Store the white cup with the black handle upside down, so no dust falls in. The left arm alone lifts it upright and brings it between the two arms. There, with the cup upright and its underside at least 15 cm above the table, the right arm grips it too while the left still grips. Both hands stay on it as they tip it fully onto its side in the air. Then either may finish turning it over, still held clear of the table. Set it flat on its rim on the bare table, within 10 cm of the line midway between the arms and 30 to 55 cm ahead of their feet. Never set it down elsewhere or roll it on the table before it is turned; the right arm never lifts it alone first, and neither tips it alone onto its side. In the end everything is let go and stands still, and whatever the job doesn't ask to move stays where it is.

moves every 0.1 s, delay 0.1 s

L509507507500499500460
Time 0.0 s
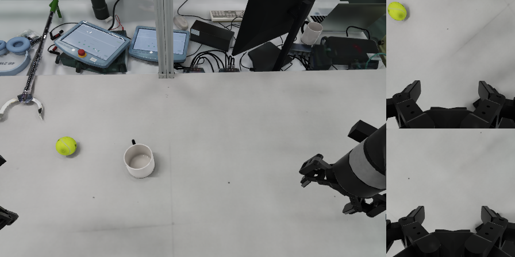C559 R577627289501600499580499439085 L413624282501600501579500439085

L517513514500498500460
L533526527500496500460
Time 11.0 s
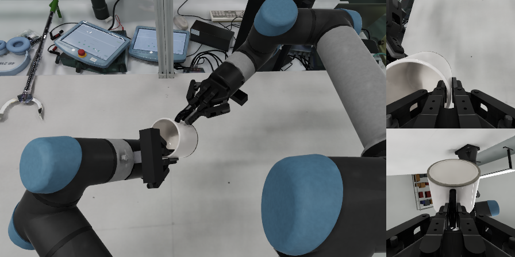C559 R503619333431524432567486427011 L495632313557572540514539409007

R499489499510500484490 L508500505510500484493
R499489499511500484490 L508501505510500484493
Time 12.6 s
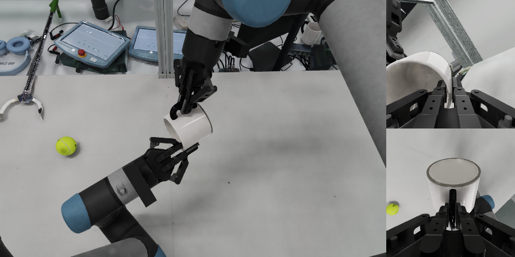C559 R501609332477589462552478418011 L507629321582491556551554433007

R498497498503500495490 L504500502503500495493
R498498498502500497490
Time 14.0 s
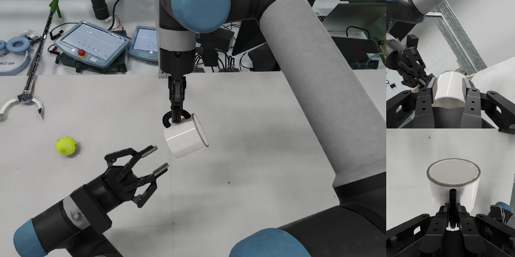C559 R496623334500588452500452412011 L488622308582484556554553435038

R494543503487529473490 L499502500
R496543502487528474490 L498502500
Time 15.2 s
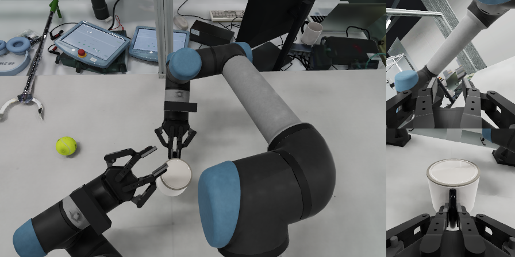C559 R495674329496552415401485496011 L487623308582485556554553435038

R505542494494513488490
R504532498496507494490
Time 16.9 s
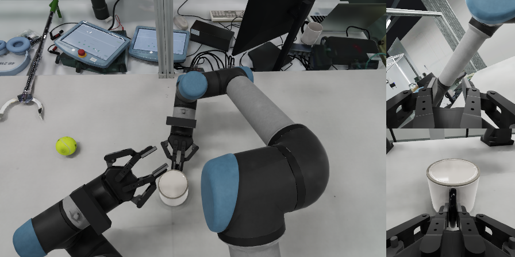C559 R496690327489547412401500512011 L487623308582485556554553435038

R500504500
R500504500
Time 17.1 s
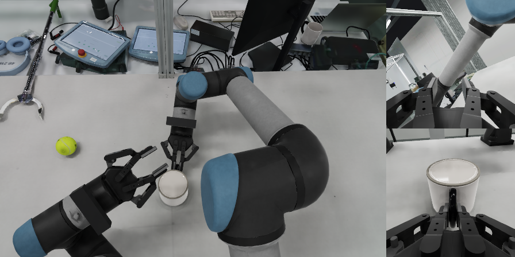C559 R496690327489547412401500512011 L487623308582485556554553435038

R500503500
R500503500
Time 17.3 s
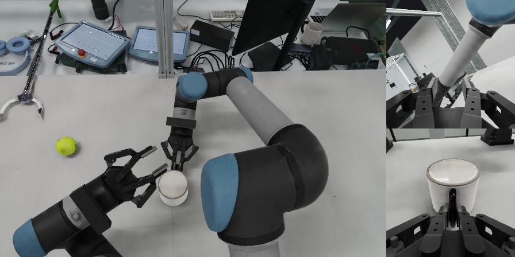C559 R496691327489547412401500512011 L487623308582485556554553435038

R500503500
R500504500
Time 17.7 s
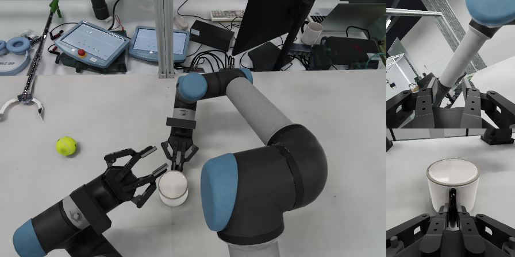C559 R496692327489547412401500513011 L487623308582485556554553435038

R500500500
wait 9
R500500500500500500540
R500499500500500500540
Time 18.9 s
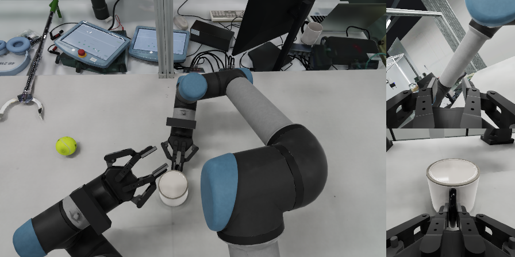C559 R496692327489547412401500513011 L487623308582485556554553435038

R500492502500500500540
R501484505500500500536
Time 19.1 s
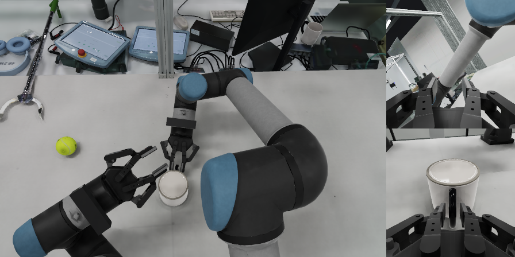C559 R496692327489546412401500513030 L487623308582485556554553435038

R501464509500500500524
R502447512500500500511
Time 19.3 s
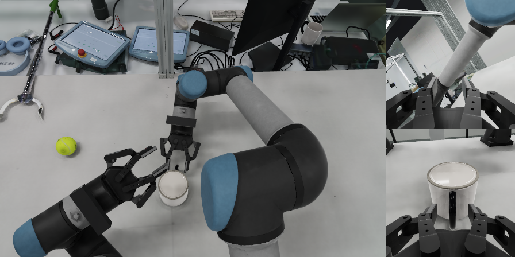C559 R496689328489546412401501513054 L487623308582485556554553435038

R502443512
R502449511
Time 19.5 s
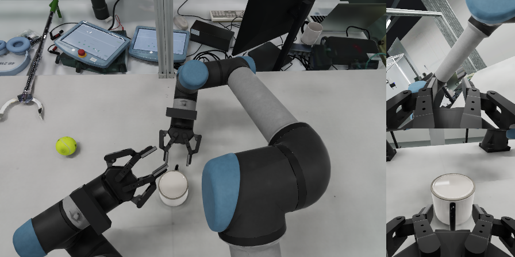C559 R497679330489546412401501513059 L487623308582485556554553435038

R501470507
R500484504
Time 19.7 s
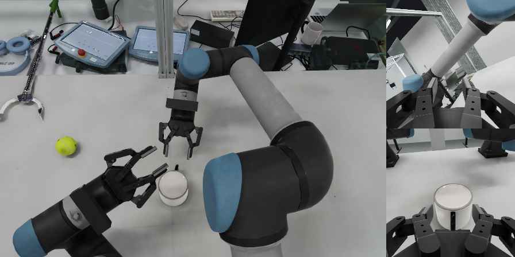C559 R497672332489545412401501513059 L487623308582485556554553435038

R501496501
R501496501
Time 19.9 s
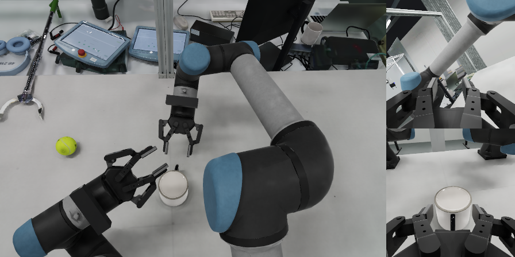C559 R497670332489546412401501513059 L487623308582485556554553435038

R500496501
R500497501
R500498501
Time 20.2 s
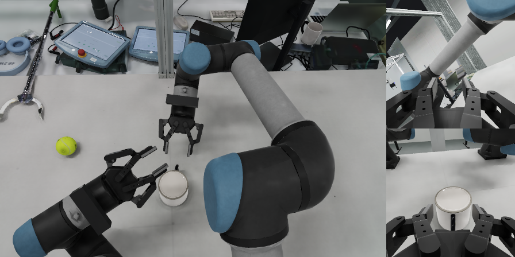C559 R497670332489546412401501513059 L487623308582485556554553435038

hold
hold
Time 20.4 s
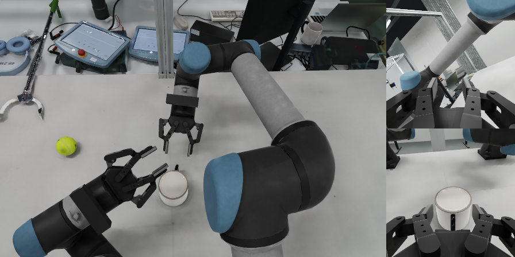C559 R497670332489546412401501513059 L487623308582485556554553435038

hold
hold
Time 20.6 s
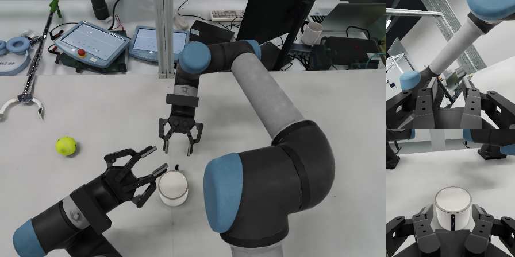C559 R497669332489546412401501513059 L487623308582485556554553435038

hold
hold
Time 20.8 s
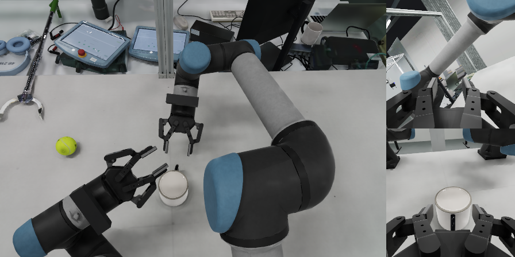C559 R497669332489546412401501513059 L487623308582485556554553435038

hold
hold
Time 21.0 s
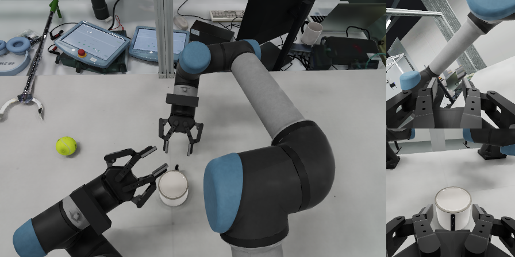C559 R497669332489546412401501513059 L487623308582485556554553435038

hold
hold
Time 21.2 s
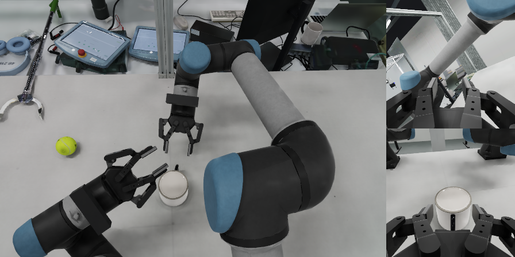C559 R497669332489546412401501513059 L487623308582485556554553435038

hold
hold
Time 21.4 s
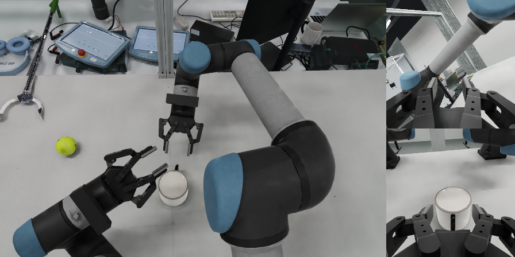C559 R497669332489546412401501513059 L487623308582485556554553435038

done
